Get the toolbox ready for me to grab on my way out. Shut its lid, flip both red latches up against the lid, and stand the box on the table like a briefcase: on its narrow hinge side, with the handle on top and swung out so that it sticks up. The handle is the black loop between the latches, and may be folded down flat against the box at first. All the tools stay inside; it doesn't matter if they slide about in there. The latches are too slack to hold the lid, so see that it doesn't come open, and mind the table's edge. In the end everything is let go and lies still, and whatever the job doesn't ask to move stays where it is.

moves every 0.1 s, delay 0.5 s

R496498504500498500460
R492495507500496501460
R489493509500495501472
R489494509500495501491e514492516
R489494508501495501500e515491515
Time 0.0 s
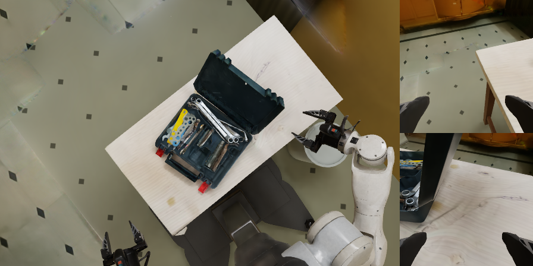C586 R584780279430560537548501588083e629754179 L427775188463558572591506542082e515765103

R491497507500496500500
R494498505
R493496506500497500469
R491495507500495501469e510493516
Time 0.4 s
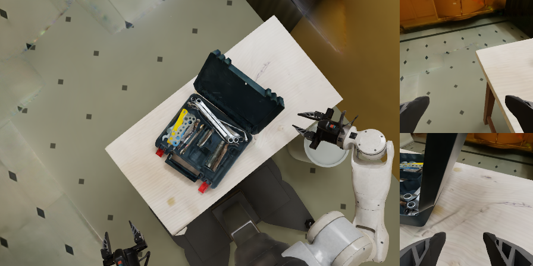C586 R581777282427559534543501590042e631754184 L427775188463558572591506542082e515765103

R489494509501495501482e511492519
R491497508500495500500
R490496508500495500500
R490494509500495501500
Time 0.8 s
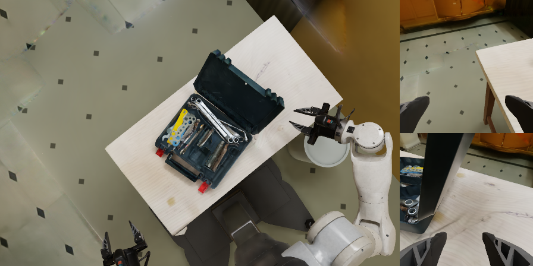C586 R578776285425559530539501592035e635752189 L427775188463558572591506542082e515765103

R493496505500497501500
R493496506501497500490
R490495508500496501490e507491516
R489493509500495501500e507489519
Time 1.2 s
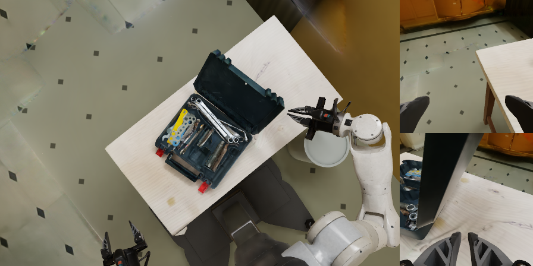C586 R574773288423558525532501595011e638749196 L427775188463558572591506542082e515765103

R492497508500496500500
R491496507500496501500
R491495507500496501500
R492495507501496500500
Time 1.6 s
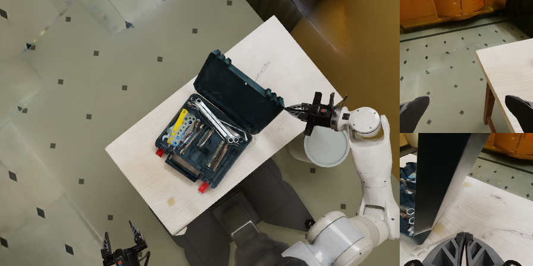C586 R570771291421557522527501596001e638749202 L427775188463558572591506542082e515765103

R493496506501497500500e504491513
R493496505500497501500e505490512
R496499504
R496499504500498500500
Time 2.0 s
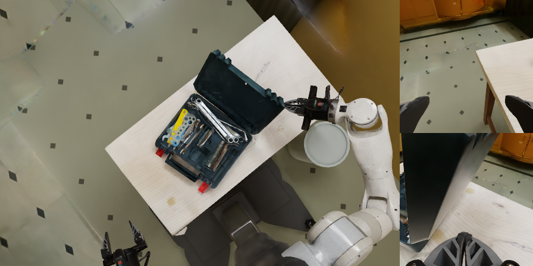C586 R567769294419556517521501598000e640746209 L427775188463558572591506542082e515765103

R495498504500497500500
R495498504
R496498503500498500500
R497498503
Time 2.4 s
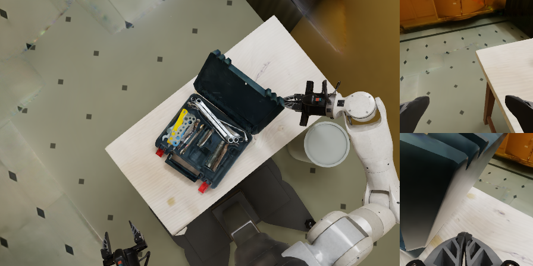C586 R564767297418555514517501599000e641743215 L427775188463558572591506542082e515765103

R497498503
R497498502501499500500e503493505
R497498502501498500500e504492506
R498501501
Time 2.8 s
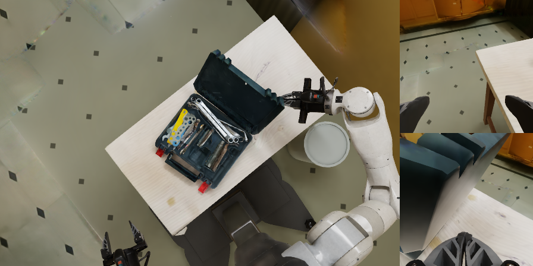C586 R562766298417555511514501599000e641742218 L427775188463558572591506542082e515765103

R498500502
R497498503500499501500
R497499503
R498499502500498500500
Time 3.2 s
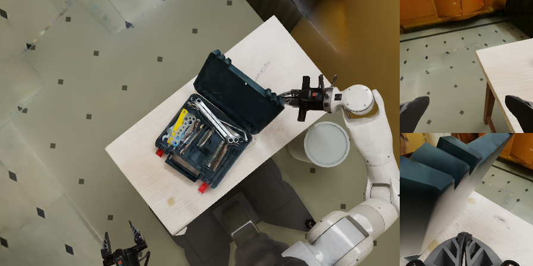C586 R561765299417555510512500599000e641740220 L427775188463558572591506542082e515765103

R498498502e502493507
R497498503
R498501501500499500500
hold
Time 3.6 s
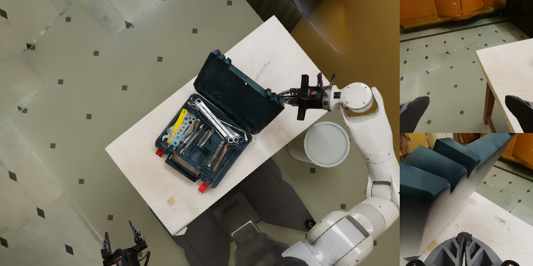C586 R560765300417555509511500599000e641739222 L427775188463558572591506542082e515765103

hold
hold
hold
R496497496
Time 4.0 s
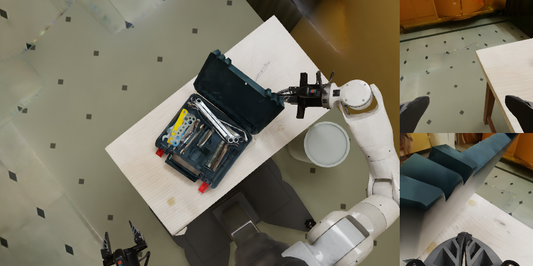C586 R559764301416554508509500600000e641737224 L427775188463558572591506542082e515765103

R493495492500499500500
R492493489
R493494489
R493494489500499500500
R492494489
R495496492
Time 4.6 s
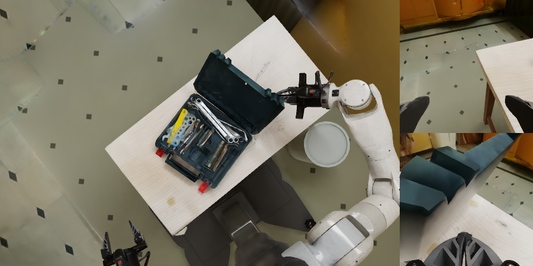C586 R558764300416554507508500600000e641737224 L427775188463558572591506542082e515765103

R494496490500498500500
R492496489499497500500
R491495487499497500500
R491495486500497500500
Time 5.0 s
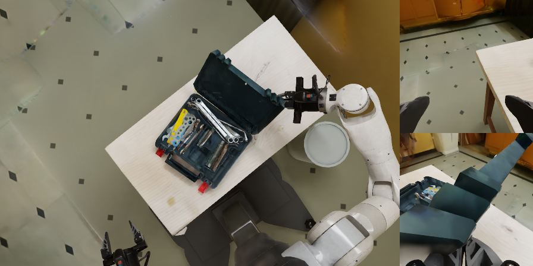C586 R555761296416555506507500600000e641738222 L427775188463558572591506542082e515765103

R490495486500497500500
R491496486499497500500
R491495486500497500500
R491496487500497500500
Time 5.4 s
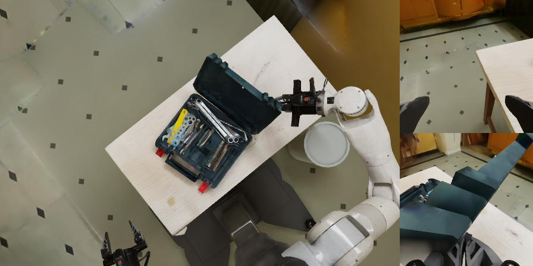C586 R552759293416555504505500600000e642738222 L427775188463558572591506542082e515765103

R491497487500497500500
R491498487499497500500
R490498486499497500500
R490498486500497499500
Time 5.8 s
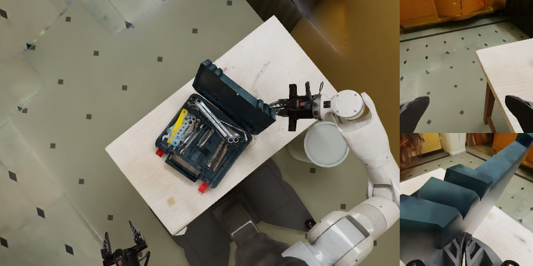C586 R549757288416555501501500600000e642738222 L427775188463558572591506542082e515765103

R490498486500497500500
R490498486500497500500
R490498486500497500500
R490498487500497500500
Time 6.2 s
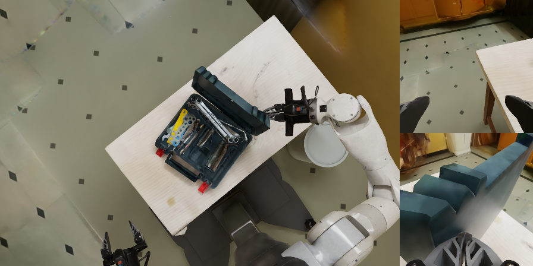C586 R546756284416555498498500600000e642738222 L427775188463558572591506542082e515765103

R491499487500497500500
R490500487500497500500
R490501486500497500500
R490502486
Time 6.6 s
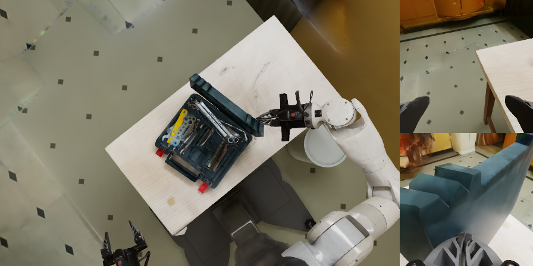C586 R542755279417556495494500600000e642738222 L427775188463558572591506542082e515765103

R490502486500497500500
R491502486499497500500
R491502487500497500500
R491501487
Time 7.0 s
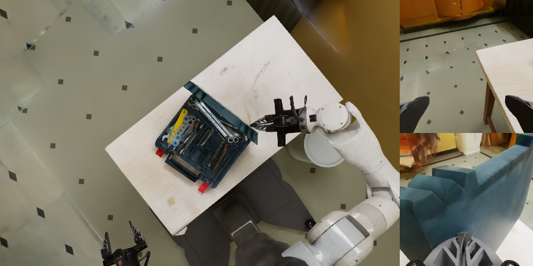C586 R538755274417556493491500600000e641738222 L427775188463558572591506542082e515765103

R491503487500498499500
R491504487
R491505488
R491505488
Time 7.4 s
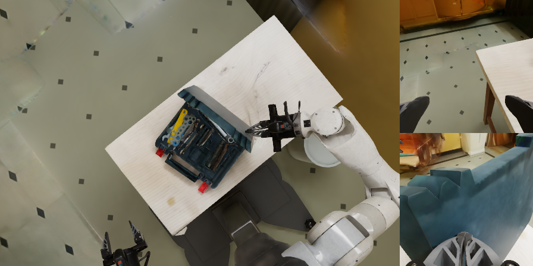C586 R535756269418556490488500599000e641738222 L427775188463558572591506542082e515765103

R491506487
R491505487
R492505487
R492505488500499499500
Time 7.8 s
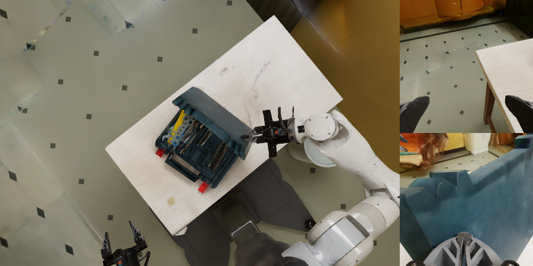C586 R531757265418557488486500599000e641739222 L427775188463558572591506542082e515765103

R492507488
R492508489
R492508489
R492508489
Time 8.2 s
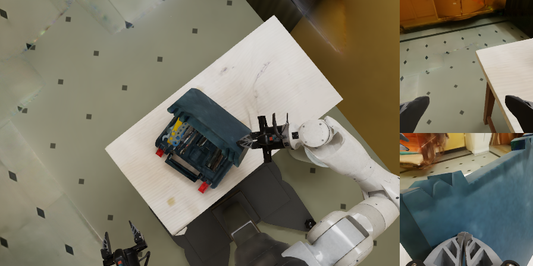C586 R528759261418557488486500599000e640740221 L427775188463558572591506542082e515765103

R493508489
R493508489
R492508488500500499500
R493508488e500499502
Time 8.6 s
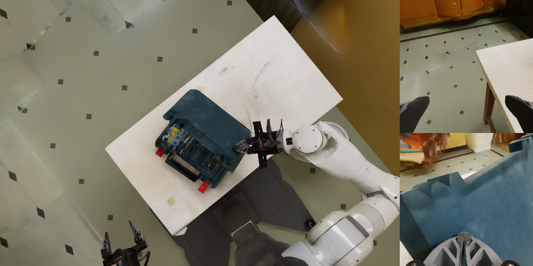C586 R525762256419557488485500599000e640741221 L427775188463558572591506542082e515765103

R493508490
R495511490
R494512490
R494512490499500499500
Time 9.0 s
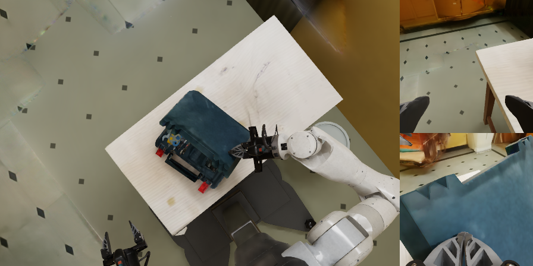C586 R522765253419558488485500599000e639742220 L427775188463558572591506542082e515765103

R494511491
R494510492
R494510491
R494510492
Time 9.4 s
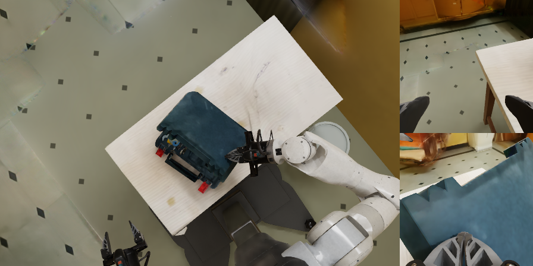C586 R520769249420558488485499599000e639743220 L427775188463558572591506542082e515765103

R494511493500500499500
R495512494
R496513495
R496514495
